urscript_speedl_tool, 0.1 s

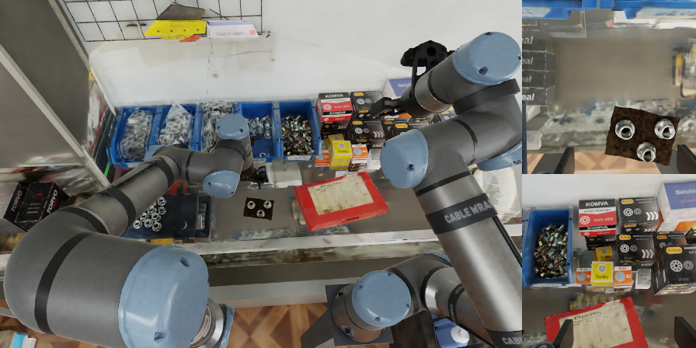R 319 554 523, -1 88 47, 100 0 2, 87. L -55 862 503, 5 100 4, 100 -6 6, 87. Camera 964, -1 84 54, 100 1 0

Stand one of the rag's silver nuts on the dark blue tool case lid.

speedl(in_tool([0.000, 0.000, 0.000, 0.00, 0.00, 0.00]), a=5) # right
rq_move(1) # right
speedl(in_tool([-0.042, 0.033, 0.037, 0.04, -0.03, -0.01]), a=5) # left
rq_move(0) # left
